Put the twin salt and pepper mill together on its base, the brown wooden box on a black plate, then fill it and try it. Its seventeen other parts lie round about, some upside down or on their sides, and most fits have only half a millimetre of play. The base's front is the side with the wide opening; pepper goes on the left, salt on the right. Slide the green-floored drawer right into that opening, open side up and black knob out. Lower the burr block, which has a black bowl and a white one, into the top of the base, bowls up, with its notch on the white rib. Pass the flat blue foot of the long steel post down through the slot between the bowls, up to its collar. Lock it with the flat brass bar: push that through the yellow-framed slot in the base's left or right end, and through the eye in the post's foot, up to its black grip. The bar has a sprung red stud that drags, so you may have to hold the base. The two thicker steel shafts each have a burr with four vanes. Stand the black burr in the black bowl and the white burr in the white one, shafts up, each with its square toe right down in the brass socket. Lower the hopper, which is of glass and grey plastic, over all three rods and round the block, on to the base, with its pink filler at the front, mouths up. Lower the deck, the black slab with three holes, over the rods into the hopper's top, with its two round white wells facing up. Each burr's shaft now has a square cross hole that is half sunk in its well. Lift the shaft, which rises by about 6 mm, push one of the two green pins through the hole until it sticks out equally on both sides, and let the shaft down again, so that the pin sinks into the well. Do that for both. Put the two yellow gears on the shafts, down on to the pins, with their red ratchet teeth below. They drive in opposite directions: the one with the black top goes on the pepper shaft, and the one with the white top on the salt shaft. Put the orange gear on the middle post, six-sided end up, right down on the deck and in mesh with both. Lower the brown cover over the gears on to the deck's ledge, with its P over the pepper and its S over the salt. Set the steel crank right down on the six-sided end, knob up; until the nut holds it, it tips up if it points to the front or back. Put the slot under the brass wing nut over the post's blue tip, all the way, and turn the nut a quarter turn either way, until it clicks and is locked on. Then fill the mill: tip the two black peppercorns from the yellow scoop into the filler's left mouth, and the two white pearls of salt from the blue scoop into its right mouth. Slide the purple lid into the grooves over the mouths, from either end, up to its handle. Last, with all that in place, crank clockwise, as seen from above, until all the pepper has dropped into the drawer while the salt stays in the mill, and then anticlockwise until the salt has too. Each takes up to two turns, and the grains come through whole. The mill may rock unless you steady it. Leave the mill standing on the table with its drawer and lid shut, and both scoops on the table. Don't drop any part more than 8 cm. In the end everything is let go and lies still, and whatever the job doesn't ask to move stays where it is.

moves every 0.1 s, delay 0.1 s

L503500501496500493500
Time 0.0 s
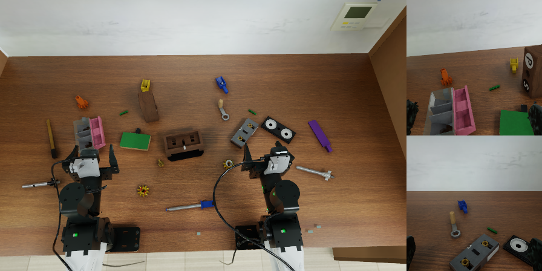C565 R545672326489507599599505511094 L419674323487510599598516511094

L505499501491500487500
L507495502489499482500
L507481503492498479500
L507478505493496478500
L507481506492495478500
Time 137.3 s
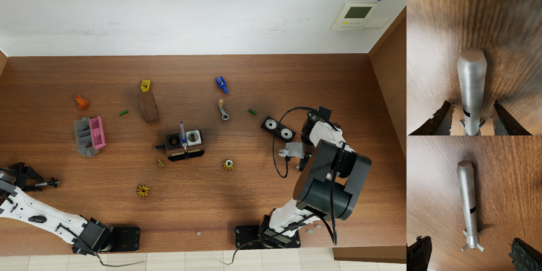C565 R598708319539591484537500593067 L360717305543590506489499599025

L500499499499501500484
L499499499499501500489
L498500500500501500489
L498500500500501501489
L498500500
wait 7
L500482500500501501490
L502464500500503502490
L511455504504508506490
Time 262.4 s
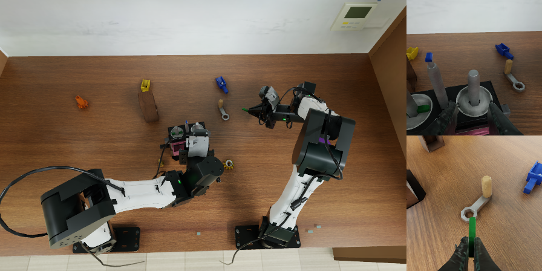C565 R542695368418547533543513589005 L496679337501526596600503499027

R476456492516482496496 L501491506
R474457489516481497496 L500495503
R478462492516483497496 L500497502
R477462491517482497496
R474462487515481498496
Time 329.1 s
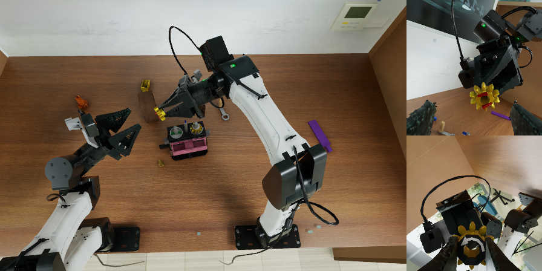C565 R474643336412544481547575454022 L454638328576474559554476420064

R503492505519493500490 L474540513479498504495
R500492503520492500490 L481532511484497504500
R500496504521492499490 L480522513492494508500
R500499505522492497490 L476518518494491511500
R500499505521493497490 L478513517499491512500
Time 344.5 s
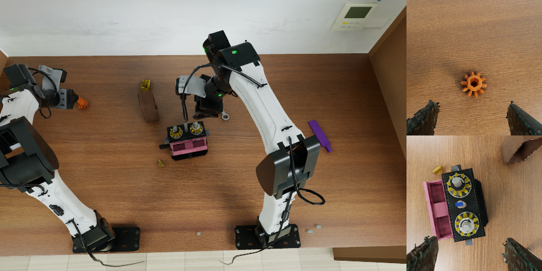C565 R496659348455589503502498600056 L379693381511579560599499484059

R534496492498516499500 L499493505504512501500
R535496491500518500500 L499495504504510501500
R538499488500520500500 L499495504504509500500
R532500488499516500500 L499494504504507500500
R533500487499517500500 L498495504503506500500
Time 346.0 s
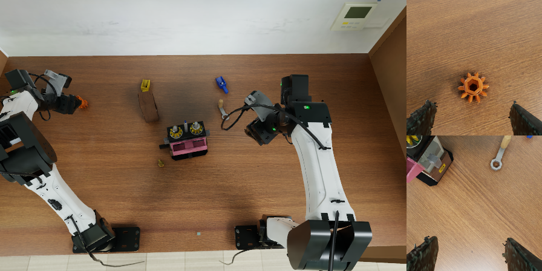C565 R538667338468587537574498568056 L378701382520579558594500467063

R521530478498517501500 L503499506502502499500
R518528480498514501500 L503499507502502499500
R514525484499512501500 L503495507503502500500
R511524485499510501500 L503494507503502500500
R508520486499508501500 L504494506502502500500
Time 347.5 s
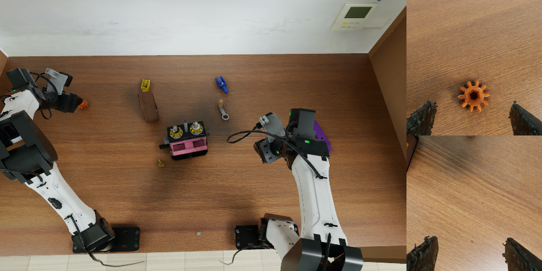C565 R548683331477586545589500546056 L379701385522577560594500465063

R502506492
R502506492
R501505494
R501503497
R500502498
hold
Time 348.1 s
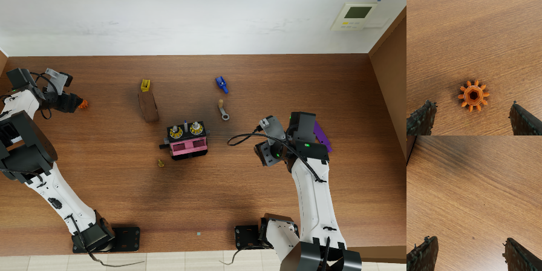C565 R549685329477587545589500545056 L379701385522577560594500465063

hold
hold
hold
L501507503
L502512505
L503515507
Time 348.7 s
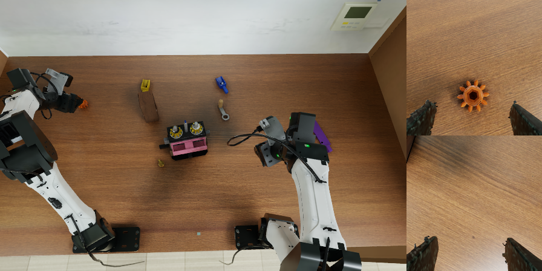C565 R549685329478587545589500545056 L379702385522577559594500465063

L501511505
L500509504
L499507504
L499509504
L500510504
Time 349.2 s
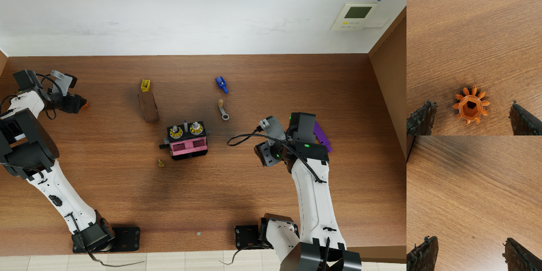C565 R549685329478587545590500545056 L380706387523577559593500464063

L499510504
L499509504
L498506503
L498503502
L497501502
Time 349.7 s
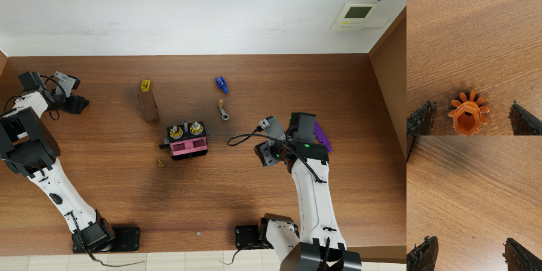C565 R549685329478587545590500545056 L381709388524577559593500463064

L497500502
L497501502
L496500502
L497501500
L498501500
hold
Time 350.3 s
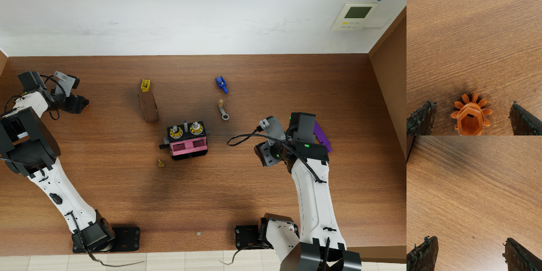C565 R549685329478587545590500545056 L381709388522577559593500464064

hold
hold
hold
L500501499500500500460
L500501499500500500460
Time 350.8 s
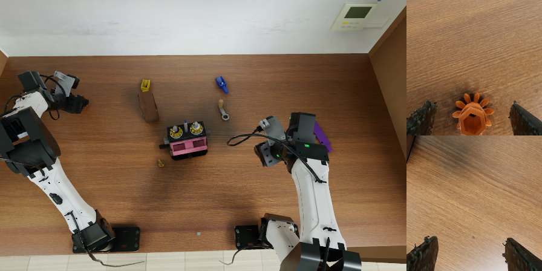C565 R549685329478587545590500545056 L380709389522577560594500465054

L500501499500500500460
L501501499500500500475
L501502498500500500481
L501502498499500500481
L501502497499500500481
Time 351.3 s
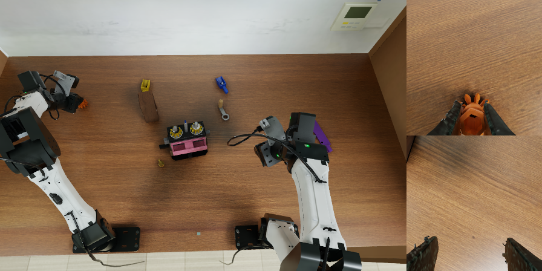C565 R549685329478587545590500545056 L380709389521577560594501465019

L502502497
L502502497
L502501498
L501501498
L501502498
L501502498
L501501498
L501501498
L501501498
L501501498
L501501499
hold
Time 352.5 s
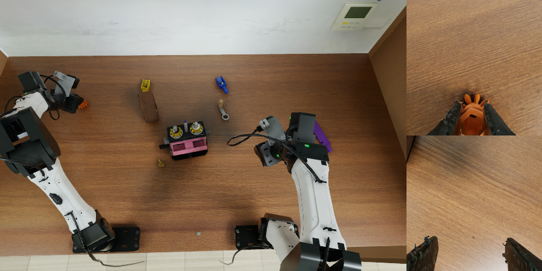C565 R549685329478587545590500545056 L380709389521577560594501465019

hold
L502483497
L503464496499499499490
L513448488501495500490
L518435487506491502490
L528428484508488503490
L532430484508486503490
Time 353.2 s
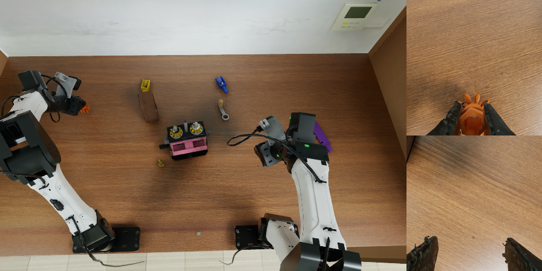C565 R549685329478587545590500545056 L388701380521581555595496469019

L531444486507486502490
L527455488506485501490
L523462489505485500490
L523463490505486500490
L524462491506486500490
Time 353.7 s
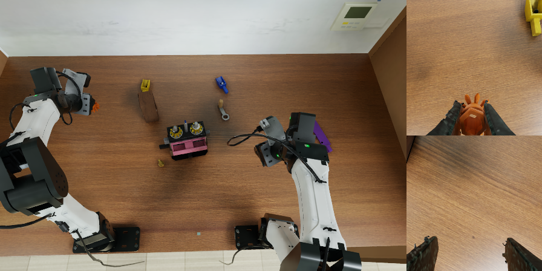C565 R549685329478587545590500545056 L404686371512580559598498481019

L526462491506487500490
L527464490505486500490
L527466489504486500490
L526467489505486500490
L526467490505485500490
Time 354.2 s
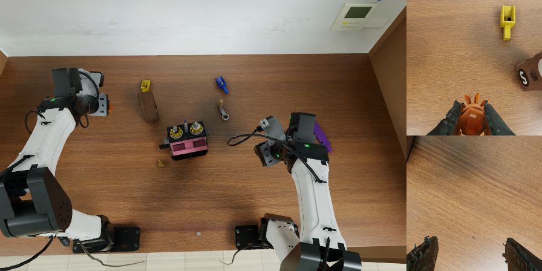C565 R549685329478587545590500545056 L419678365506580560600499492019

L526468490505485500490
L526468490506485500490
L526467491506485499490
L526466491507484499490
L527463493508484499490
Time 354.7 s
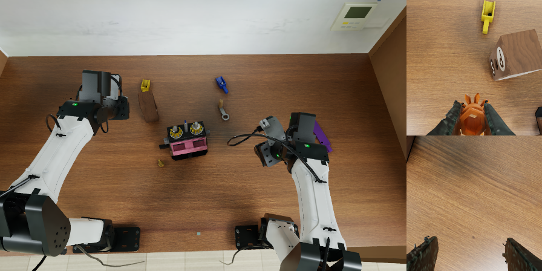C565 R549685329478587545590500545056 L435673357499581558600500502020

L528458497510484499490
L529453500511483498490
L529454501512483497490
L530458501512483496490
L532465501510484497490
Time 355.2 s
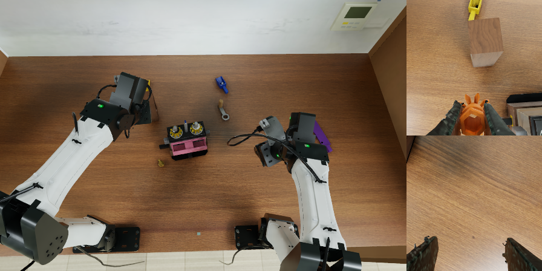C565 R549685329478587545590500545056 L450667350491581557599502513020

L533468501509484497490
L535468503510484496490
L536469504510484495490
L537470504510485495490
L539473504510485495490
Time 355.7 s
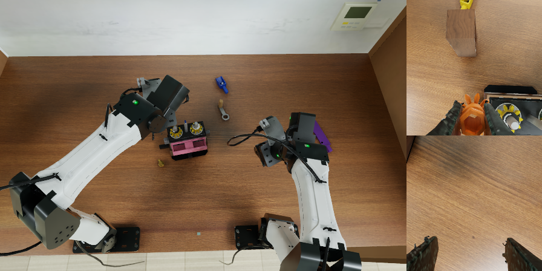C565 R549685329478587545590500545056 L466662345482581556597505523020

L538475504510486494490
L534477505510487494490
L528479506510488494490
L524480508510490494490
L520482508509492494490
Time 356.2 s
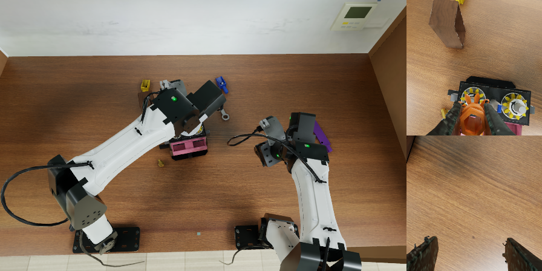C565 R549685329478587545590500545056 L480660343476580555594505533020

L516483508508493495490
L510487508507495496490
L507491509507496496490
L504494509506497497490
L503497509506497497490
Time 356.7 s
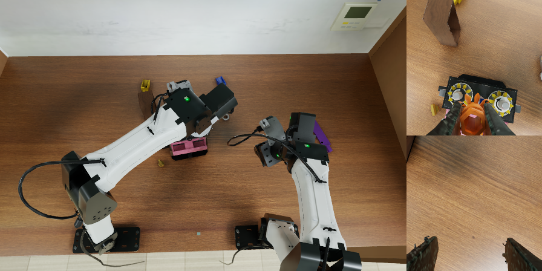C565 R549685329478587545590500545056 L485659342475579556592502538020

L503500508505498498490
L502500507505498498490
L502495507505498498490
L502494506505498498490
L502494505504498498490
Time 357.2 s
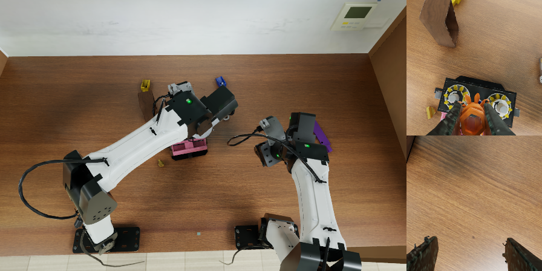C565 R549685329478587545590500545056 L485662343475578557592501539020

L501493505504499498490
L502493505503499498490
L502493505503499498490
L501493505503499498490
L501494505503499498490
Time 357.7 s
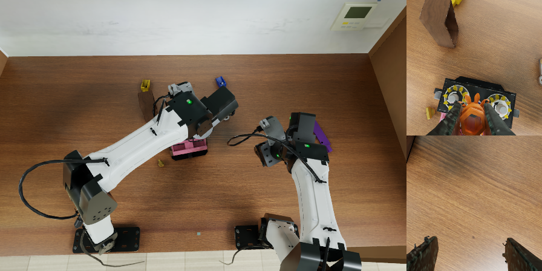C565 R549685329478587545590500545056 L485662343475578558592501539020

L501494504503499498490
L500494503
L499495502
L499495502
L500495502
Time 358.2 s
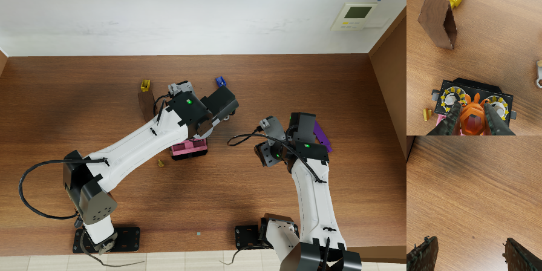C565 R549685329478587545590500545056 L486661344475577559592499540020

L500496501
L501496501
L501497500
L500497500
hold
L500498500
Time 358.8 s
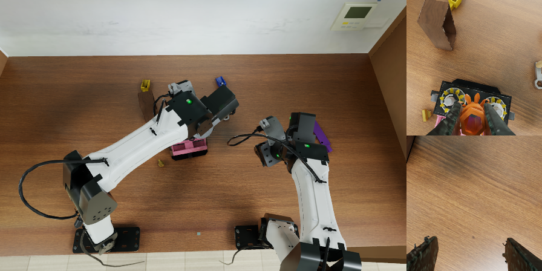C565 R549685329478587545590500545056 L486661344476577559592499540020

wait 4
L498500500
L497501501499499500490
L497502500
L497504500
L497504500
L497504500
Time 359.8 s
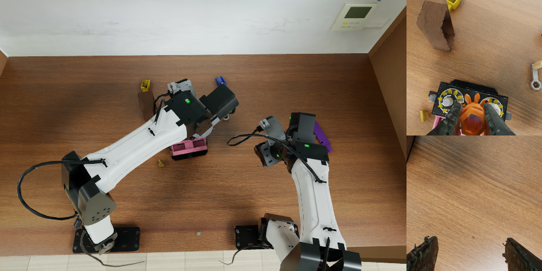C565 R549685329478587545590500545056 L486659345477576560592497540020

L497505500
L497505500
L497505500
L499505500
L500505500
L501504499
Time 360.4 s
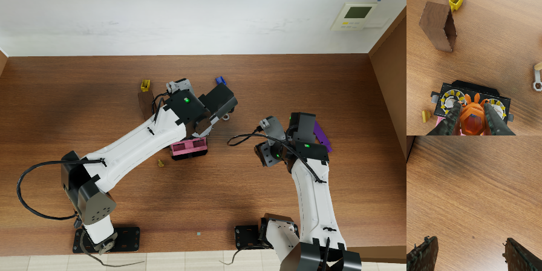C565 R549685329478587545590500545056 L485659345476576560591497540020

L501504499
L501504500
L501504500
L501504500
L501503500
L501502500
hold
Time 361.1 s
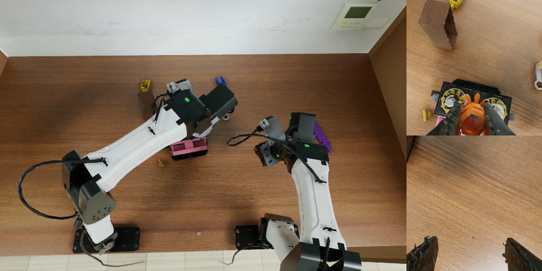C565 R549685329478587545590500545056 L485660345476577559591498540020

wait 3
L501503500
L501506501499500502490
L501508501
L502510501499500503490
L501506501
L500503500
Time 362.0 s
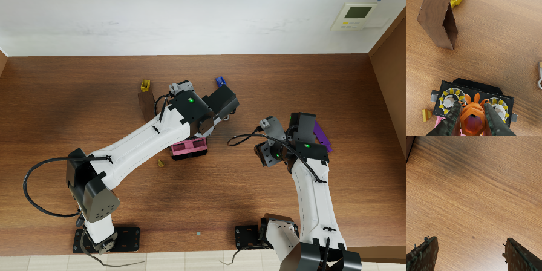C565 R549685329478587545590500545056 L486663345474577558591501540020

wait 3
L500506498
L500511497
L498516498
L497517497
L498515497
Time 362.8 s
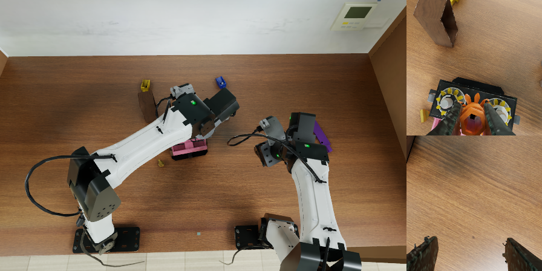C565 R549685329478587545590500545056 L486667345473578557591501541020

L497514497
L498513498
L497512498
L497511498
L497509498
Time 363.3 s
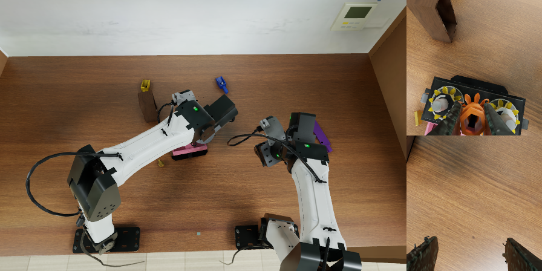C565 R549685329478587545590500545056 L486674345473578557591502541020

L498507498
L498506498
L498507498
L498508498
L498506498
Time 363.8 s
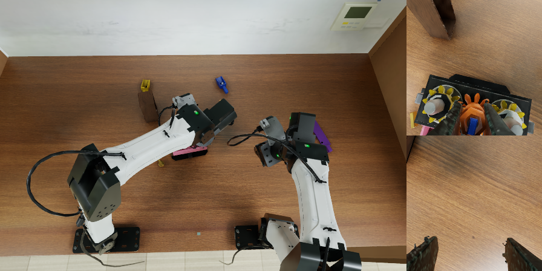C565 R549685329478587545590500545056 L486678345473578557591502541020

L498503498
L498503497
L498503497
L498503497
L498503497
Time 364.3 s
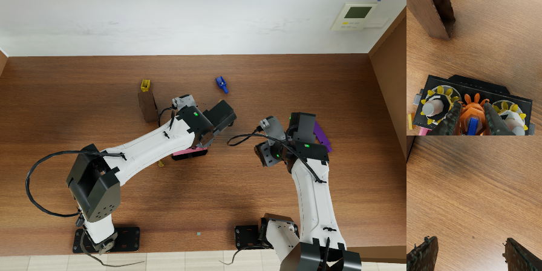C565 R549685329478587545590500545056 L486678345473577558591501541019

L498503497
L498503498
L498503498
L499503498
L499503498
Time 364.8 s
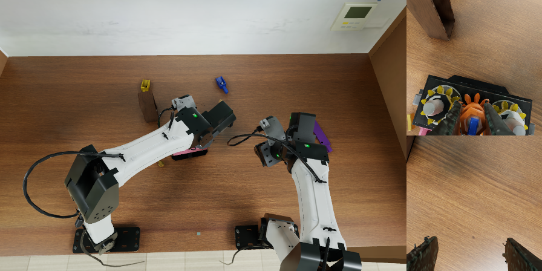C565 R549685329478587545590500545056 L486678345473576559591500541019

L499503498
L499502498
L499502498
L500502499
L500502499
L500502499
L500502499
L500502499
L500502499
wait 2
L500502499
hold
L500501500
L500500500
L500500500500500500517
L500500500500500500517
L500499500500500500514
L504491505503500498500
L504490506504500498500
L503490505503499498500
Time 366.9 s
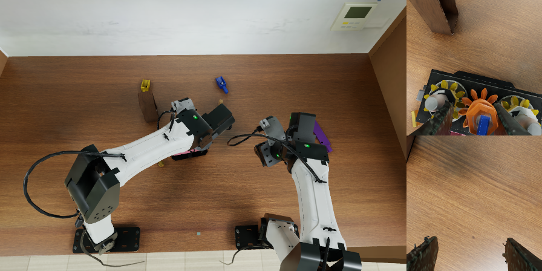C565 R549685329478587545590500545056 L485681343472578556591503541035

L503490505503499499500
L503490505503500498500
L503492505503500499500
L501494503
L501494503
L500497502
